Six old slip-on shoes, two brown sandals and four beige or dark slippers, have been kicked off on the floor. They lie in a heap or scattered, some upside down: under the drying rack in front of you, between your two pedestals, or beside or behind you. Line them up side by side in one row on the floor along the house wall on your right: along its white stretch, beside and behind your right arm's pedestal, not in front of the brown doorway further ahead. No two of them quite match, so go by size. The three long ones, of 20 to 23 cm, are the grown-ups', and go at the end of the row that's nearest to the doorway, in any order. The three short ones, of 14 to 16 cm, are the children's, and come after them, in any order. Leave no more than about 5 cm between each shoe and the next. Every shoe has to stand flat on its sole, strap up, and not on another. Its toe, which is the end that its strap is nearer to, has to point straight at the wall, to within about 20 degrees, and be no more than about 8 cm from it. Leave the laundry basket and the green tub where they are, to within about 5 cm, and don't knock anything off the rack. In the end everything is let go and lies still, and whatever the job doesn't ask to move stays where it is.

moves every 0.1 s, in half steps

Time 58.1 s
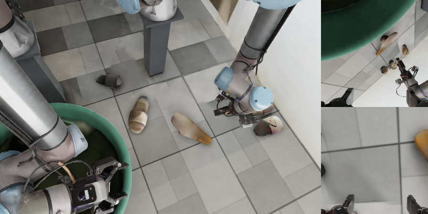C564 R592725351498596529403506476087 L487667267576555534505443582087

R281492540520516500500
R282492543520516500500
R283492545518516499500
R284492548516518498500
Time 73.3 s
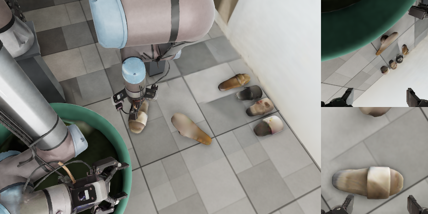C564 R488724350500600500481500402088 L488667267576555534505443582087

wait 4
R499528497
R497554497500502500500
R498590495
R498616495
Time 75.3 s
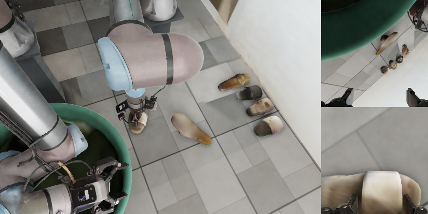C564 R487748350500600500480500402076 L488667267576555534505443582087

R499486497500500500460
R501486498500500500460
R503468497500500500460
R506450496500500500460
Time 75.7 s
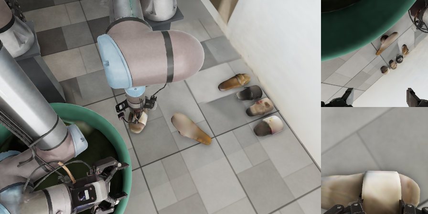C564 R487745350500600500480500402053 L488667267576555534505443582087

R509424495500500500460
R511404494
R511408494
R509420495
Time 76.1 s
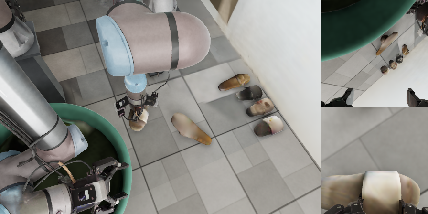C564 R489736349500600500480500402053 L488667267576555534505443582087

R506444496
R503466497
R503480499
R501490498
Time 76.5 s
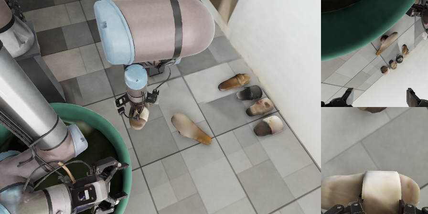C564 R489731349500600500480500402053 L488667267576555534505443582087

R501494498
R501496498
hold
hold
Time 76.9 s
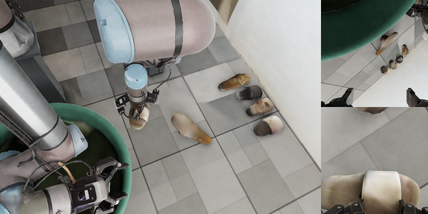C564 R489730349500600500480500402053 L488667267576555534505443582087

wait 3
R523486516507488499490 L521500507500498506500
R547472533515476500490 L540498513497496512500
R587450561527456498490 L574502525494494524500
R621430584536438498490 L603502533492492534500
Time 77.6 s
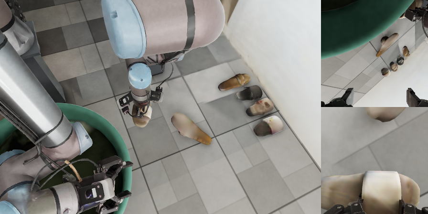C564 R493728351500600504486504401053 L490668268574558534506443582087

R650422598542424498490 L621512542489490541500
R667418608545416497490 L631520551489492545500
R682426609540412497490 L633534556491492548500
R690434606538410497490 L630544562491494548500
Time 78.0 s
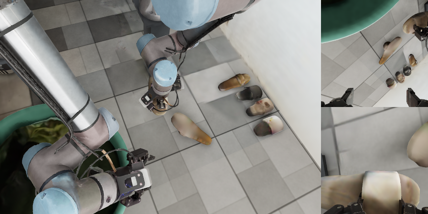C564 R511719362497598521517521404053 L505670273562571534512448584087

R697450605533408494490 L625556564491496546500
R702464603526408494490 L620562566491498546500
R703478605521410491490 L614572570492500544500
R707490607515410491490 L609580572494502545500
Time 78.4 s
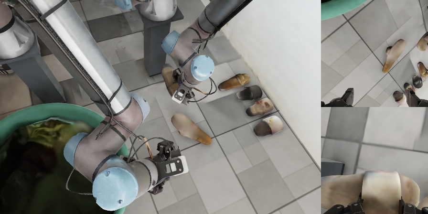C564 R538713375488594531556532423053 L521677282544584532522455587087

R704500612509412489490 L604584572493502543500
R702506618504412486490 L599586574493502543500
R696512626501412483490 L596590575493504543500
R694518632497414481490 L594592576491504542500
